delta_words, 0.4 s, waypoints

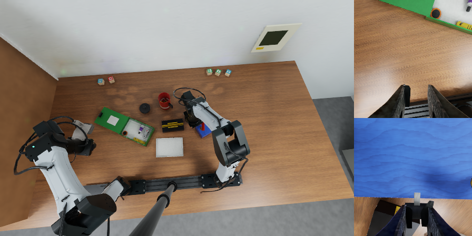R 82 838 278, 0 100 0, 48 0 -88, 24. L -398 682 116, 3 98 20, 99 -1 -12, 26. Camera 896, -1 94 34, 100 1 0

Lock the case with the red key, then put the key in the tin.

R up 9 away 3 tipaway 0 open 18 L right 0 tipaway 0 close 1
